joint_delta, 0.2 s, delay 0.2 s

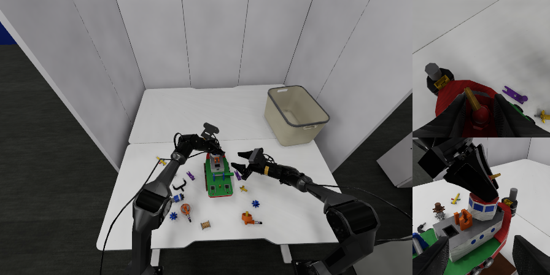R joints 12 102 -57 -70 -42 50, 417 -67 221, 55 79 -29, 82 -57 -1, 61. L joints -23 121 -112 -24 49 25, 495 21 219, 43 -51 -75, -67 -73 11, 27. Camera -45 70 929, 65 0 -76, -3 -100 -3

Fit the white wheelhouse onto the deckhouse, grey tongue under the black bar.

R500500500500500500501 L500500500500498500473
